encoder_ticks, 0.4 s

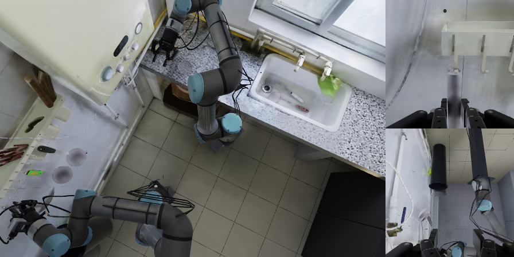R joints 62 -74 73 -26 -52 197, 465 -217 581, -32 88 -35, -94 -34 1, 54. L joints 128 -114 117 -158 -106 -172, 355 657 701, 86 31 -41, 34 -94 0, 23. Camera -74 72 1764, 15 -14 -98, -70 -72 0
2748,1210,2883,1755,1461,4293,54,3501,755,3382,245,842,88,23

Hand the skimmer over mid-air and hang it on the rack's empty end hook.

2748,1210,2883,1755,1461,4293,55,3504,756,3385,239,836,87,0
